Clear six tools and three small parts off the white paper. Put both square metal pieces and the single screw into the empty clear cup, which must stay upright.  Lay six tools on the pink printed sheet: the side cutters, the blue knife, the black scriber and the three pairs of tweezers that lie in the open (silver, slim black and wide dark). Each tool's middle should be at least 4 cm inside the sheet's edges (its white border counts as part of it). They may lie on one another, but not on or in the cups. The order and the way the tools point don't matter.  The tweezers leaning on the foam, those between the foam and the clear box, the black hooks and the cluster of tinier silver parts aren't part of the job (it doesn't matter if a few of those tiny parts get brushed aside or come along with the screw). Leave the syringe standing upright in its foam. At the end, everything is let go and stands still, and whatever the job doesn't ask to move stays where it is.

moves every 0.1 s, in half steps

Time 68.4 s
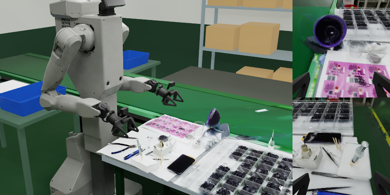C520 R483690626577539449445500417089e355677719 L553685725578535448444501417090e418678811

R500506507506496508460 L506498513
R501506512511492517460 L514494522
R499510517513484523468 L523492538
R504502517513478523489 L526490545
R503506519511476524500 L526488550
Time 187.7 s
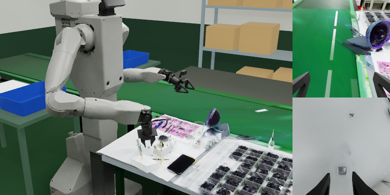C520 R502718646506596527599491512031e395645609 L575679768578535448444501417090e430674830

R502514506
R499516506
R501510504
R501504504
hold
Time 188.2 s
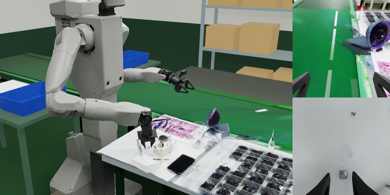C520 R502720647506596527599491512031e395646610 L575679768578535448444501417090e430674830

hold
R502500503
R501500504
hold
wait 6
R499500498500500500469
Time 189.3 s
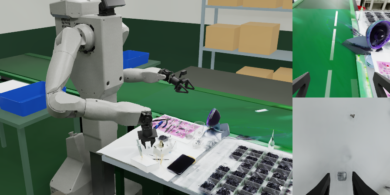C520 R503720647506596527599491512024e396646610 L575679768578535448444501417090e430674830

R499500498500500500469
R501500497500500500482
R502500499500500500488
R502500499500500500488
R501500497500502500488
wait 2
R503486501
R506472498
R509456496
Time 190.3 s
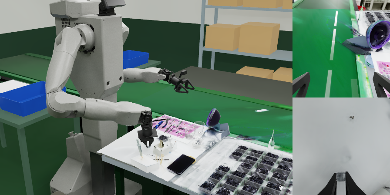C520 R503719648505596527599491512012e396646610 L575679768578535448444501417090e430674830

R507446496
R510426493497506499490
R510414493496514501490
R536408514496520501490
R562408531496522501490
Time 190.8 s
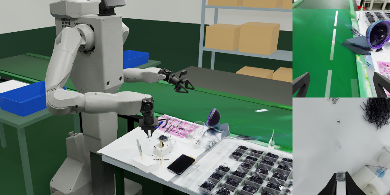C520 R506702648506597524600494500012e398642607 L575679768578535448444501417090e430674830

R576436545497518499490
R580464552499512498490
R573484548498512501490
R547496531499510503490
R547496534499508503490
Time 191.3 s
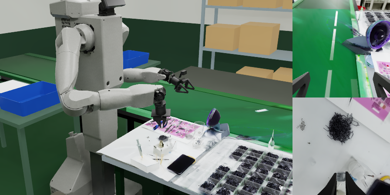C520 R522695658509597522599494489012e415645612 L575679768578535448444501417090e430674830

R554498534499512503490
R569496536497514502490
R553490537500508500490
R554490538499508498490
R558494536498512501490e562492524
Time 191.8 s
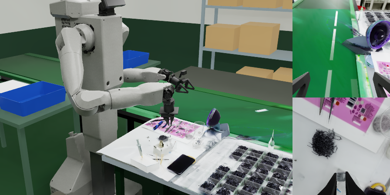C520 R534695666509598520598496479012e428647618 L575679768578535448444501417090e430674830

R568498537498516504490e572490529
R555490533500510500490
R557486534499510498490
R559492538498512501490
R568496537499514503490
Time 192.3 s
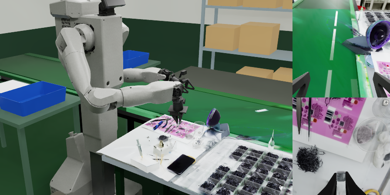C520 R546696672509598518595497469012e440646625 L575679768578535448444501417090e430674830

R553492537500508500490
R552492538500508500490
R557494539498512501490
R569496536497516502490
R552492535498510501490
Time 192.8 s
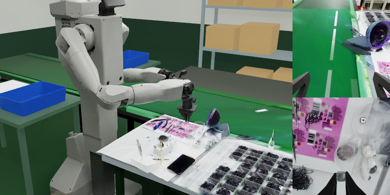C520 R561696681508598516591499458012e454645636 L575679768578535448444501417090e430674830

R553492539500506500490
R554496538500506500490
R554500527498510501490
R544494531500508500490
R533492524
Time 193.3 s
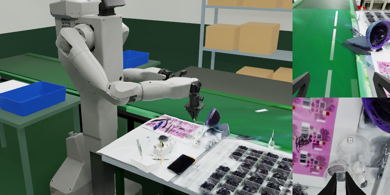C520 R572696688508598515588500453012e464644646 L575679768578535448444501417090e430674830

R527498518
R524502511e517504532
R521506506e513506530
R516504509
R507512514
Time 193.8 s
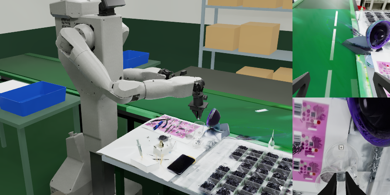C520 R577695689511598514588497452012e467644651 L575679768578535448444501417090e430674830

R508510516
R510508515
R509506511
R506502506
R502500503
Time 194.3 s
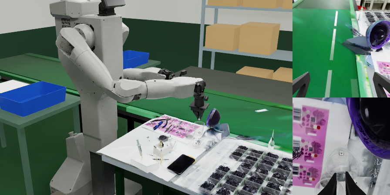C520 R579698692510598515588499452012e469644655 L575679768578535448444501417090e430674830

hold
hold
R500516500
R500534500
R497548502
R494546506
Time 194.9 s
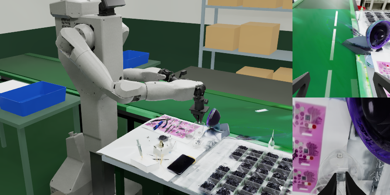C520 R579702691510598514588498452012e469645656 L575679768578535448444501417090e430674830

R496536505
R501518504
R502512503
R502512503
R499516503
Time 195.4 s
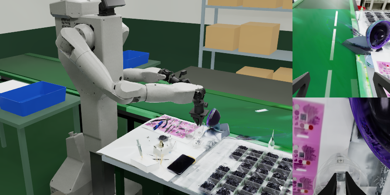C520 R579708691510598514588498453012e469647659 L575679768578535448444501417090e430674830

R498518504
R498518504
R499516503
R499510503
R499506503
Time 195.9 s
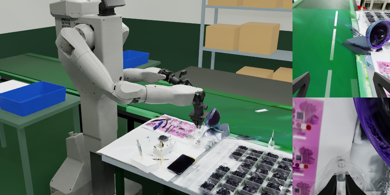C520 R579712691509599514588498453012e468648660 L575679768578535448444501417090e430674830

hold
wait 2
R501500502501500502514
R501500502501500502507
R501498502500500500505
hold
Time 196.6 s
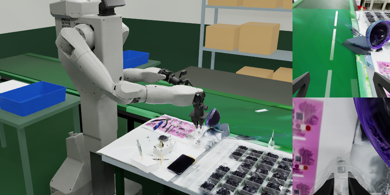C520 R579713692509599515588499452019e469648661 L575679768578535448444501417090e430674830

hold
hold
R497470492
R494442487
R463428474
R438428455
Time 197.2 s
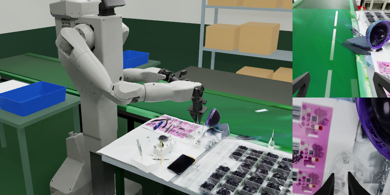C520 R577704693509598516588499453019e467647656 L575679768578535448444501417090e430674830

R419464451
R417498452496498501500
R415520463495496503500
R441520484e456524477
R448514484499496503500e456522481
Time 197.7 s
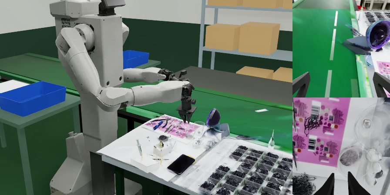C520 R559700682509599514589499454019e452650639 L575679768578535448444501417090e430674830

R443508490500494500500
R425512485498492501500
R446516476
R446520476
R438516479499496503500
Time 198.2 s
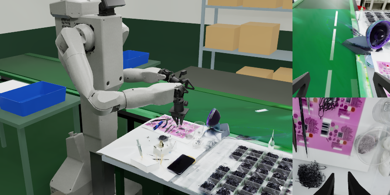C520 R548701679508599513590498457019e443652633 L575679768578535448444501417090e430674830

R424514483498492501500
R446516483
R445516479499498503500
R438514479499496503500
R423514482498492501500
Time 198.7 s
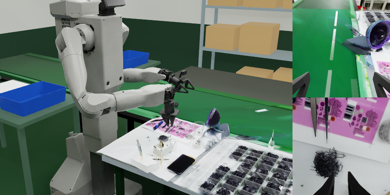C520 R533702676508599513593498462019e430654626 L575679768578535448444501417090e430674830

R446514481
R446516481497498502500
R439516481498496501500
R422514484498492501500
R445518482
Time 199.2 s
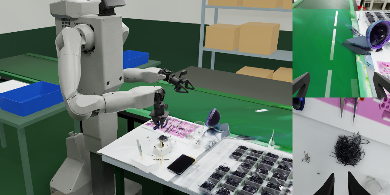C520 R518705672506599512594499466019e417654620 L575679768578535448444501417090e430674830

R451522480e452508493
R453522483498498501500e450510497
R446524491
R447528489499496503500
R466518489
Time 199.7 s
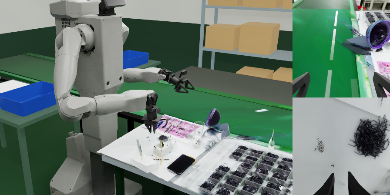C520 R508709668505599511595499468019e407655619 L575679768578535448444501417090e430674830

R480518492
R487520499
R488522501
R488520501
R491518501
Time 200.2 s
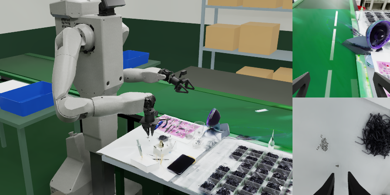C520 R506713668505599511595498468019e404655619 L575679768578535448444501417090e430674830

R493518500e488516515
R492518498e487518516
R490516499
R491510508
R496504505
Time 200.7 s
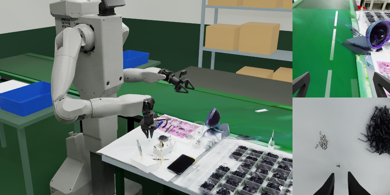C520 R505715666506599511595498468019e401658621 L575679768578535448444501417090e430674830

hold
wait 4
R497508502
R498514504
R497516507
R496518505
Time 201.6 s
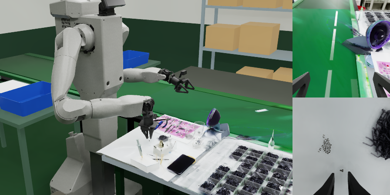C520 R504718668505599511595499468019e401658622 L575679768578535448444501417090e430674830

R499510503
R502510499e494514513
R503510498e494514516
R501514502
R497514502
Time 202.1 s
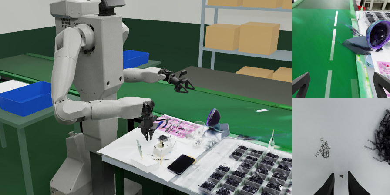C520 R504720668505599511595498468019e400661624 L575679768578535448444501417090e430674830

R500512500
R501512497
R500508500
R502508499e497510509
R500500500
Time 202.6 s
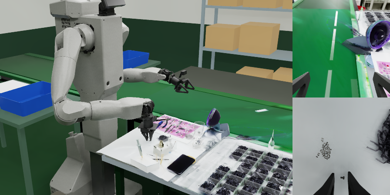C520 R504721668505599512595499469019e400661625 L575679768578535448444501417090e430674830

R500500500
hold
hold
R502502499500500500481
R502502499500500500481
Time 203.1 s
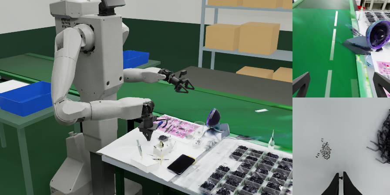C520 R504721668505599511595499469005e400662625 L575679768578535448444501417090e430674830

R502502499500500500494
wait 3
R508488497
R512474497
R512458497
R514444496
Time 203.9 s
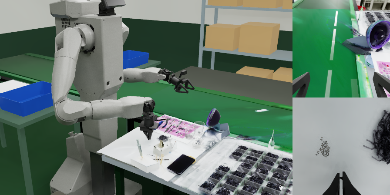C520 R505718668504599512595500469005e401661624 L575679768578535448444501417090e430674830

R511428495501502497496
R511420495
R531410499501506497496
R552406506501508497496
R572426514501506497496
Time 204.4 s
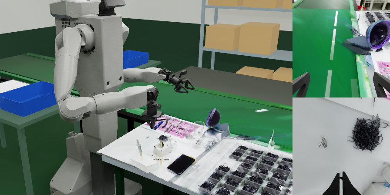C520 R508702669504599512594501465005e407657620 L575679768578535448444501417090e430674830

R580452523502504496496
R577474526
R570488526502504499496e573484512
R571492527500504500496e574482513
R577488521499506498496
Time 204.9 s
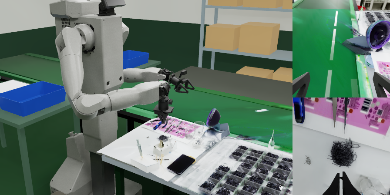C520 R525697676504599514593502463005e425654624 L575679768578535448444501417090e430674830

R584482518501506497496
R579488524503504498496
R575492527503504498496
R575492527e566486531
R577490526501504497496e567480532
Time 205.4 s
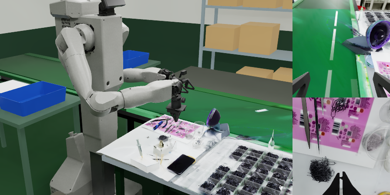C520 R545696681506599514591501457005e442653634 L575679768578535448444501417090e430674830

R578486523501504497496
R577488526502506499496
R577492528
R577490528503504498496
R574488528
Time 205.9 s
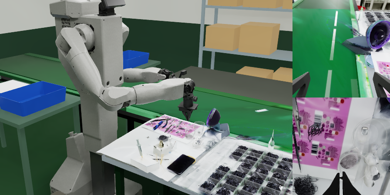C520 R561696686507599514589501454005e455650643 L575679768578535448444501417090e430674830

R566492523502504499496
R554494519
R544492516
R534492511
R526496507
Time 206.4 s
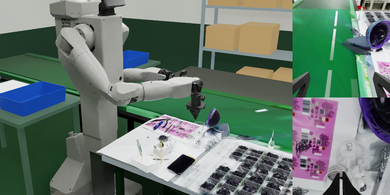C520 R573696690507599514588501453005e465647653 L575679768578535448444501417090e430674830

R521500506
R517504503
R517502503
R516500506
R518498505
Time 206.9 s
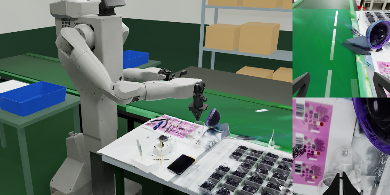C520 R577699691507599514588501453005e468646657 L575679768578535448444501417090e430674830

R515498504
R511496502
R507494500
R504492499
R503492498
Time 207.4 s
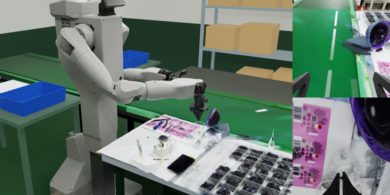C520 R578700692507599514588501453005e469646658 L575679768578535448444501417090e430674830

R503492498
R503492498
R502494496
R502496499
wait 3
R501518497
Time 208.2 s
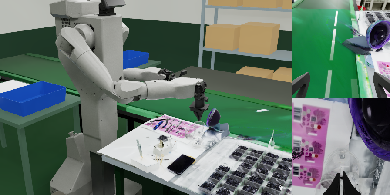C520 R579699692507599515588501452005e469645658 L575679768578535448444501417090e430674830

R502536496
R499546496
R495548503
R492542510
R495526511
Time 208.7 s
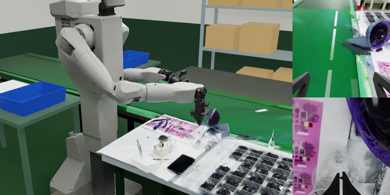C520 R579707690508599514588500452005e469647661 L575679768578535448444501417090e430674830

R497518507
R499518503
R499520503
R496522505
R494522506
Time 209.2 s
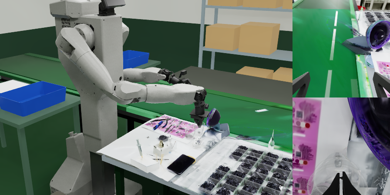C520 R580710690508599514588500453005e469648662 L575679768578535448444501417090e430674830

R496520505
R498516504
R499510506
R499506506
R497504507
